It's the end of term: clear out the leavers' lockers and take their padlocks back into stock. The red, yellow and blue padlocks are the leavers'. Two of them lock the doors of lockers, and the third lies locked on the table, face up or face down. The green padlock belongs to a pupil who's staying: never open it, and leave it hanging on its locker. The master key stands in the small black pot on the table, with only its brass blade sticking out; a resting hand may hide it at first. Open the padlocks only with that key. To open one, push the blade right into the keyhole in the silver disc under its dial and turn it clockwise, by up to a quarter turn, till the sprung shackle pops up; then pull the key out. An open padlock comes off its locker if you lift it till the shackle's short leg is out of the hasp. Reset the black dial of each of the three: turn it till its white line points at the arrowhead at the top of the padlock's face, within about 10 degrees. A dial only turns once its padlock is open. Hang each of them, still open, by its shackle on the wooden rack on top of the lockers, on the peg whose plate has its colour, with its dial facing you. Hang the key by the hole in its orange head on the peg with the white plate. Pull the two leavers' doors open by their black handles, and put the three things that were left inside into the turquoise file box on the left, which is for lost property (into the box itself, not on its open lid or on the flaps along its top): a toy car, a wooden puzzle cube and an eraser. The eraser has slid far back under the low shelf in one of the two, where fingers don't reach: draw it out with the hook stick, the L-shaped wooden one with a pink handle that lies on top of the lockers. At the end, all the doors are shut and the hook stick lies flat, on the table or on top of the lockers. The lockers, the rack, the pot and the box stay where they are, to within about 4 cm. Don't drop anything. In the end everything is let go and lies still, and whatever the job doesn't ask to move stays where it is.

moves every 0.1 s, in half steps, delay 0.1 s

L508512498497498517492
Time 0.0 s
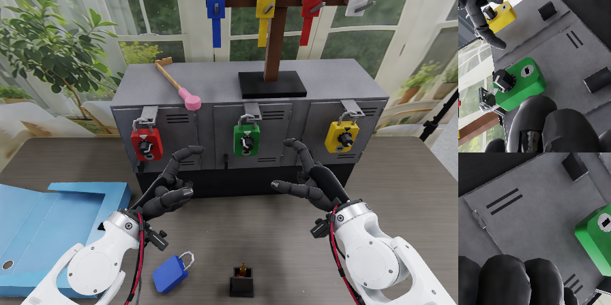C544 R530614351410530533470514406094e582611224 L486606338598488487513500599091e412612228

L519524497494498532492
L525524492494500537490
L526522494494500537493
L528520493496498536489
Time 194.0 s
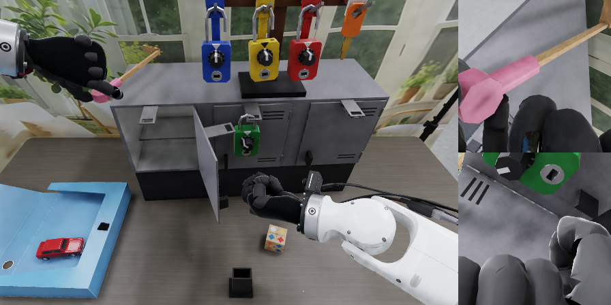C544 R514615349489521597599501511000e608586250 L433574372484588544594500534029e392511269

R476500501
R483500502502498499500
R485502501500498500500
R485502501499498498500
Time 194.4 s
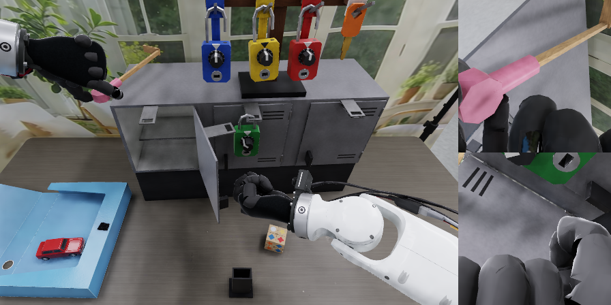C544 R510615349487520597599501513000e606588253 L433574372484588544594500534029e392511269

R483500502
R483500502500496500500
R489500501
Re504490507
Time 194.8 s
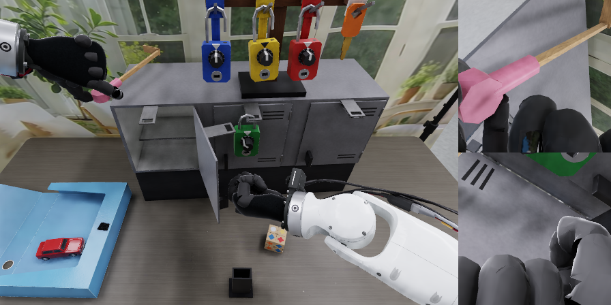C544 R507615350486521597599500515000e604589255 L433574372484588544594500534029e392511269

Re505490506
hold
hold
hold
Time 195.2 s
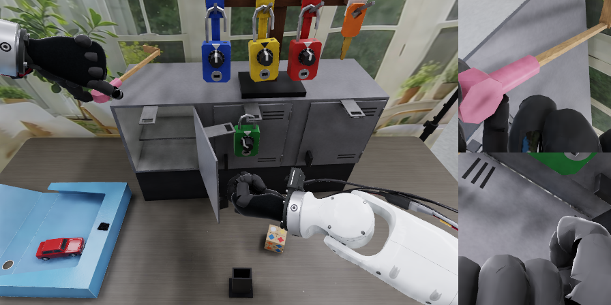C544 R506615350485521597599500515000e605588256 L433574372484588544594500534029e391511269

L505502470504506500490
L513504442508512498490
L517506427507516496490
L511502452504510495490
L510502453504510495490
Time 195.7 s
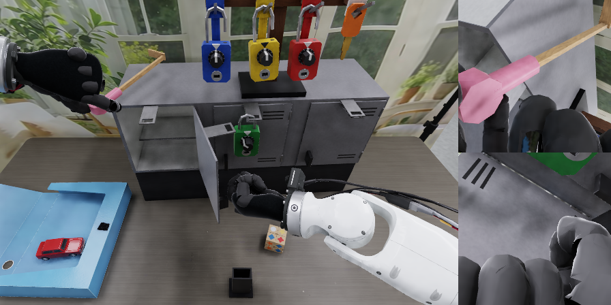C544 R506615350485521597599500515000e605588256 L435575362489587549596497527029e386512261

L511504438508514498490
L517506427509516495490
L514502453504510495490
L512504453503510496490
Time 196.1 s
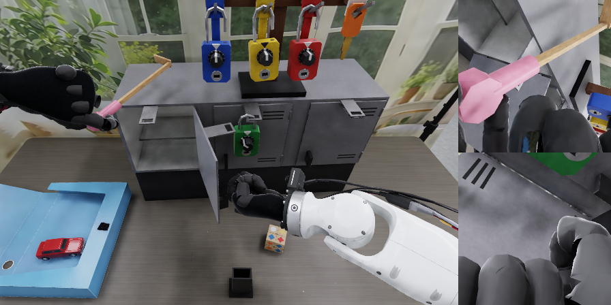C544 R506615350485521597599500515000e605588256 L438576350495584554598494518029e380515252

L513506437505512497490
L517508427507514496490
L512502453505510497490
L512506453501508497490
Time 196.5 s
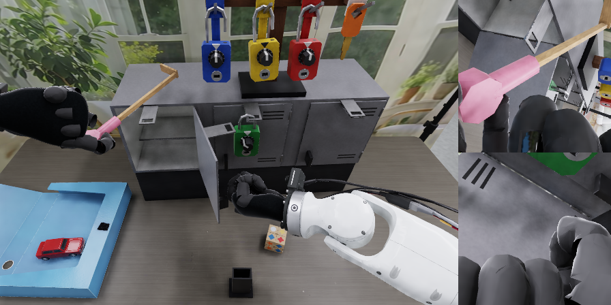C544 R506615350485521597599500515000e605588256 L440577339500582557599492510029e376520244

L511514438499510498490
L517516427498512496490
L510508454499508498490
L508518458494504501490
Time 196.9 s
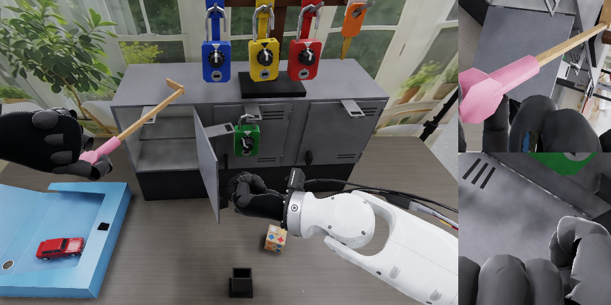C544 R506615350485521597599500515000e605588256 L442579328505583556600491504029e373523236

L508530444490504503490
L509536435486504503490
L506522459491502500490
L507536478491494500490
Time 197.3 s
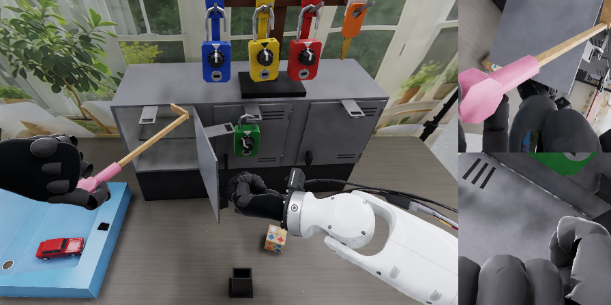C544 R506615350485521597599500515000e605588256 L443585318505587550600493503029e375520233

L508560485489486501490
L511574478487486502490
L509544482491492500490
L508544498496490500490
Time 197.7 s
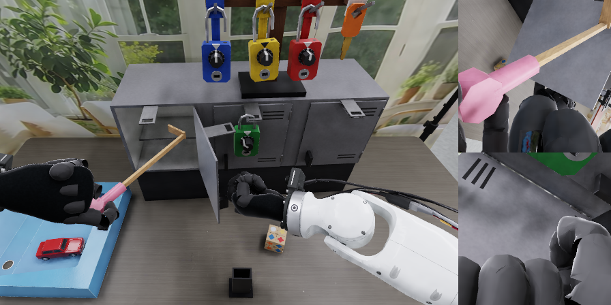C544 R506615350485521597599500515000e605588256 L444595315499590544599495512029e374522233

L508560512496482500490
L513572507493478499490
L510544502496488500490
L510544506497488499490
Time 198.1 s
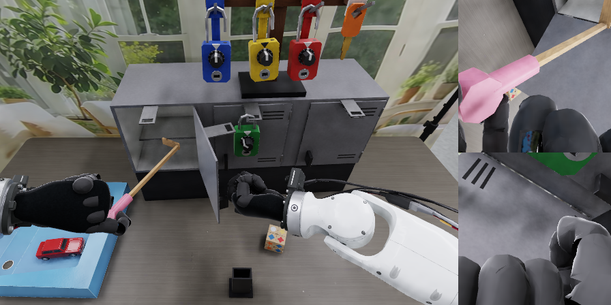C544 R506615350485521597599500515000e605588256 L444606318493591541597496525029e372529236

L509558518498480501490
L511564517497480499490
L508542512499488498490
L505534511499488498490
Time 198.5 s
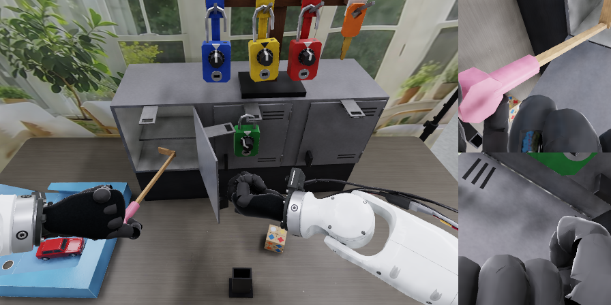C544 R506615350485521597599500515000e605588256 L446617321487591539593497537029e370542237

L505534513500488500490
L506532508497490499490
L505526506497490499490
L504520507500492500490
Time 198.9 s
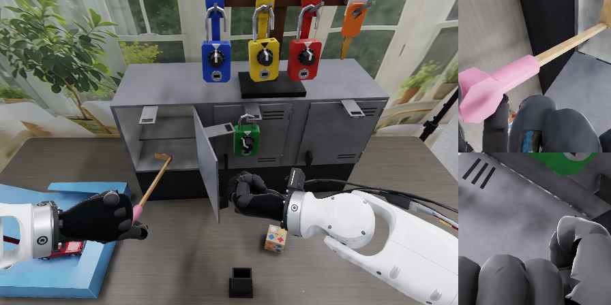C544 R506615350485521597599500515000e605588256 L446624323484592536589498545029e370551237

L505518504
L504516503500496500490
L502516504500494500490
L504514503
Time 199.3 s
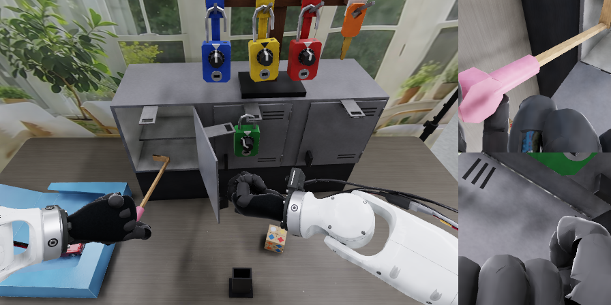C544 R506615350485521597599500515000e605588256 L446627324482592536587498548029e370557236

L504516503499496498490
L504510503
L503504501
hold
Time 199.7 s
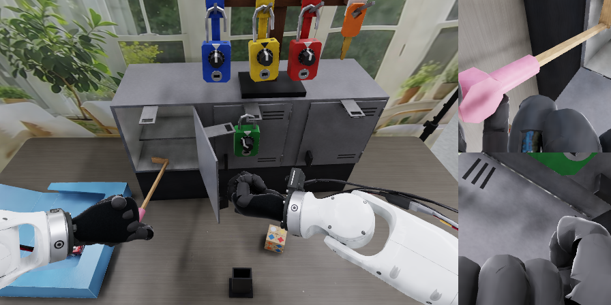C544 R506615350485521597599500515000e605588256 L447629325482592535586498551029e371561236

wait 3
L507506528
L511514557503500501490
L509510563
L508506565
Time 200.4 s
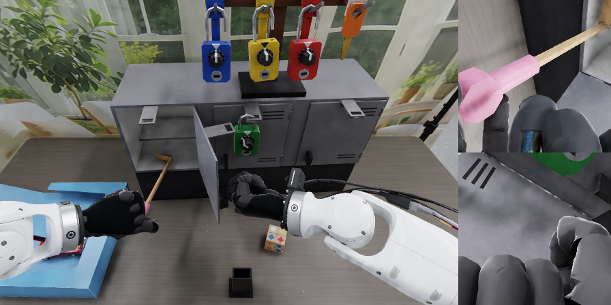C544 R506615350485521597599500515000e605588256 L448632332481592535586498550029e374571238

L509506571
L509502558
L509498558
L511498566
